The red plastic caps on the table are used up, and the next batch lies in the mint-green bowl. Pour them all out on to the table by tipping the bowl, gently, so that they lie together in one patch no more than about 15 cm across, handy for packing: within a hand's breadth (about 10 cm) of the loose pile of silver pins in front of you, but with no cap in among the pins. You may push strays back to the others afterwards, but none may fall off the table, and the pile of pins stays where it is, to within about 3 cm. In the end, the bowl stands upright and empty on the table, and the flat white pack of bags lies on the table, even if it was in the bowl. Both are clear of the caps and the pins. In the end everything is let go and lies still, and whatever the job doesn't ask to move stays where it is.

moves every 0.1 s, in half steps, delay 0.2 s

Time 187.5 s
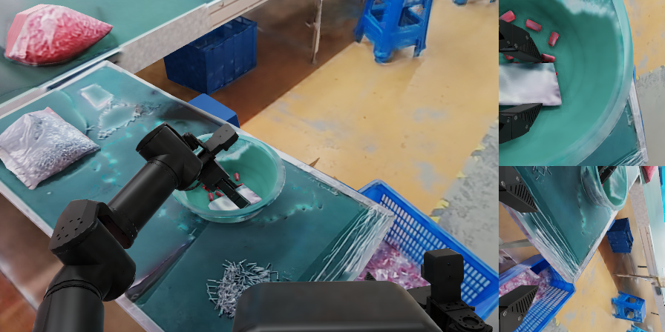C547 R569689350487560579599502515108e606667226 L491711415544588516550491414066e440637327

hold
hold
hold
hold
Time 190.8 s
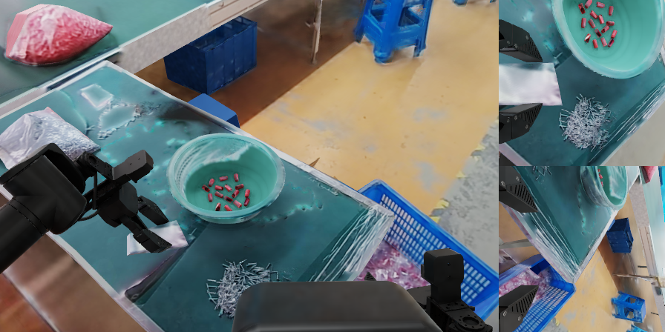C547 R569689350487560579599502515108e606667226 L450694373547588504525491403066e390628294

L500536498
L500538502
L500540500
L500528500
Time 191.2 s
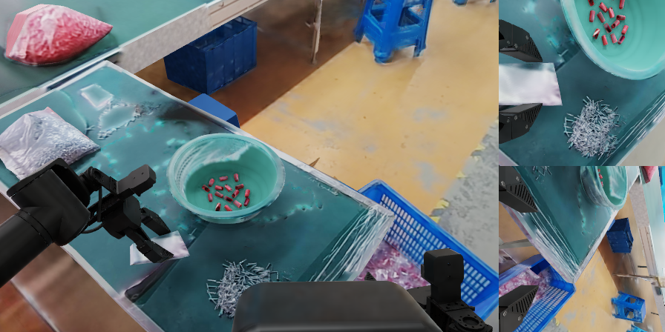C547 R569689350487560579599502515108e606667226 L450703372547588503525490404066e390631293

L500522502
L500520502
L500518500
L500516500
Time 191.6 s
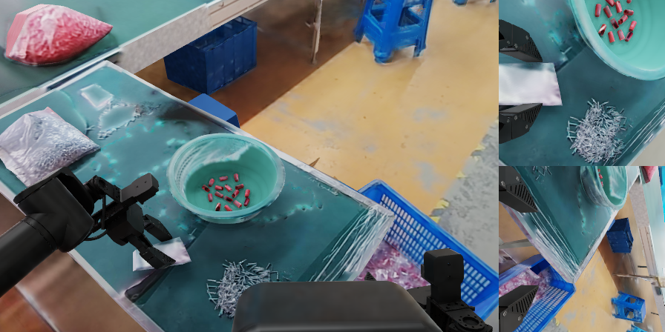C547 R569689350487560579599502515108e606667226 L450709372547588503525490404066e391634294

L500516502
L500516502
L500514502
L500506502
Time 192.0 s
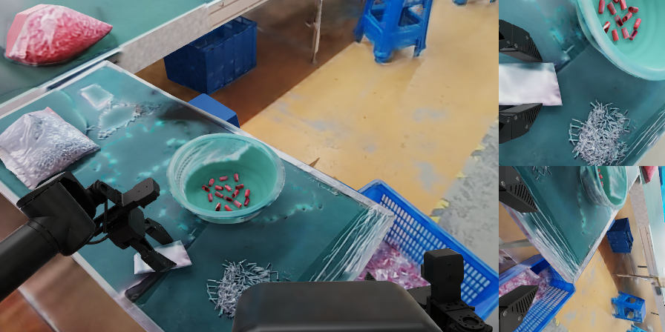C547 R569689350487560579599502515108e606667226 L450712372547588503525490404066e392635294

hold
hold
hold
L500500502502502500521
L500500502502500500521
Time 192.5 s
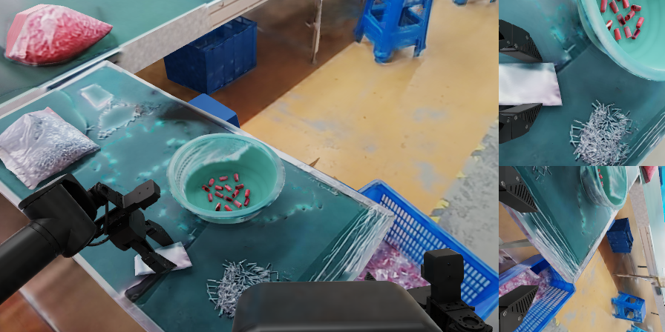C547 R569689350487560579599502515108e606667226 L450713372547588503525490404066e392635294

L498500500500500500518
L500500498500500500508
hold
hold
